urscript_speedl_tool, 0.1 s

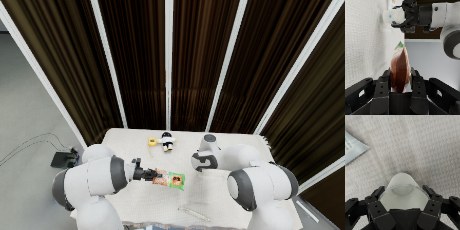R 234 1081 559, 1 100 0, -36 0 -93, 65. L -55 989 433, 98 21 -6, 21 -98 -1, 28. Camera 1150, 2 72 70, 100 -3 0

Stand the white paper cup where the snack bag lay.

speedl(in_tool([0.000, 0.000, 0.000, 0.00, 0.00, 0.00]), a=5) # right
rq_move(60) # right
speedl(in_tool([-0.004, -0.005, 0.005, 0.00, 0.00, 0.00]), a=5) # left
rq_move(170) # left
